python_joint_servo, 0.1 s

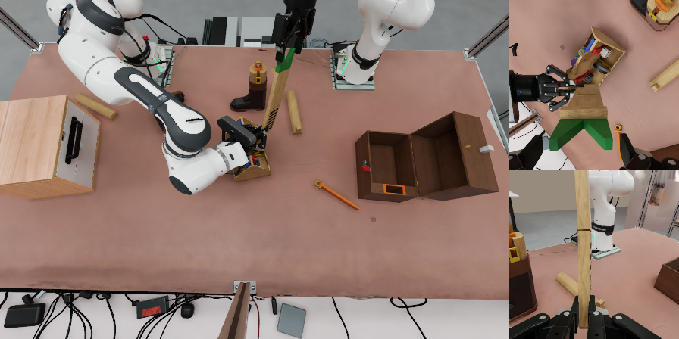R joints 8 61 45 -64 29 100 -114, 454 56 253, -69 63 -36, 65 76 8, 13. L joints -27 -20 -25 -119 8 120 75, 355 114 468, 40 -10 -91, -69 62 -37, 84. Camera 836 32 936, -32 -1 -95, -2 100 0
right.servo_j([0.131, 1.066, 0.782, -1.123, 0.500, 1.739, -1.988])
right.gripper.move(0.013)
left.servo_j([-0.465, -0.353, -0.433, -2.084, 0.137, 2.099, 1.309])
left.gripper.move(0.084)

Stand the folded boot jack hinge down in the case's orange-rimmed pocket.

right.gripper.move(0.000)
left.servo_j([-0.463, -0.349, -0.443, -2.102, 0.149, 2.124, 1.292])
